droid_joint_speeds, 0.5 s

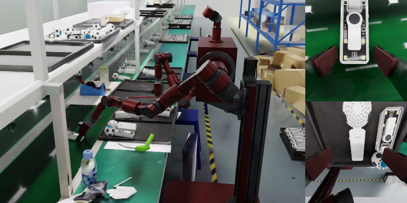R joints 127 -109 -66 -117 -50 139 -50, 329 -341 110, -5 0 -100, 1 -100 0, 92. L joints -132 -123 106 -34 32 55 -35, 733 60 15, 56 -7 -82, -12 -99 0, 67. Camera 73 1705 861, 14 -93 -34, -99 -15 0

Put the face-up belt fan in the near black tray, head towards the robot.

[0.00, 0.00, 0.00, 0.00, 0.00, 0.00, 0.00, 0.00, -0.04, 0.01, -0.01, 0.06, -0.03, -0.03, -0.01, 1.00]
